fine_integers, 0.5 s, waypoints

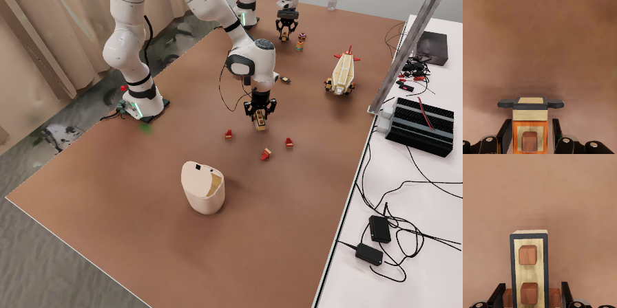R 528 -367 44, 0 0 -100, 79 61 0, 60. L 334 408 37, -2 -8 -100, -96 -29 4, 45. Camera 861 -1146 848, -33 52 -78, 87 50 -3
52815,-36746,4421,13899,28154,33,5994,33386,40769,3698,24684,-18259,499,4480

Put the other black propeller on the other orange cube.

52752,-36472,7964,13901,28148,43,6691,33390,40776,3700,24686,-18258,495,4434
